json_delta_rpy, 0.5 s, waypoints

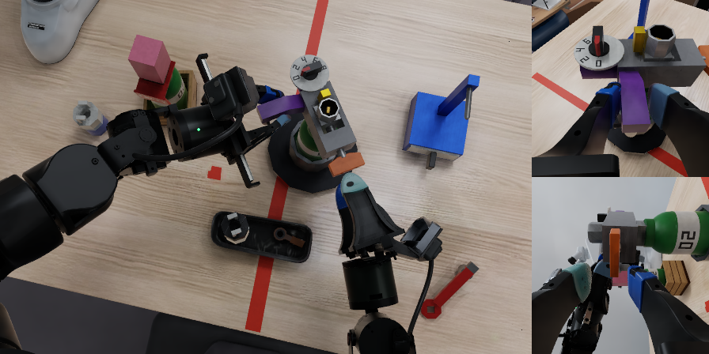R 262 -62 173, 86 50 2, 0 4 -100, 32. L 339 34 184, 50 -76 -41, -84 -55 0, 18. Camera 128 11 821, 19 4 -98, 19 -98 0

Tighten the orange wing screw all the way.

{"right": {"position": {"x": -12.8, "y": -8.0, "z": -3.1}, "rotation": {"roll": -2.5, "pitch": -0.5, "yaw": 0.1}, "grip": 0.35}, "left": {"position": {"x": -18.4, "y": -3.5, "z": 1.0}, "rotation": {"roll": -0.3, "pitch": 0.1, "yaw": 19.1}, "grip": 0.00}}
